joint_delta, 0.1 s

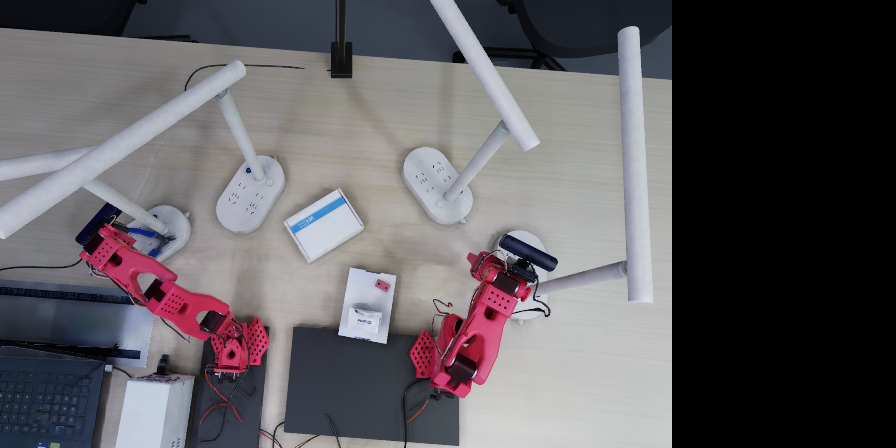R joints 25 -46 45 69 92, 148 -257 101, 33 -17 -93, -44 -90 1, 40. L joints -60 24 -15 80 -16, 121 400 59, -1 1 -100, -74 -67 0, 28. Camera -1 1 885, 26 2 -97, 7 -100 -1

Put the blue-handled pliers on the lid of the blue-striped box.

R500500500500500501 L507503495504503499
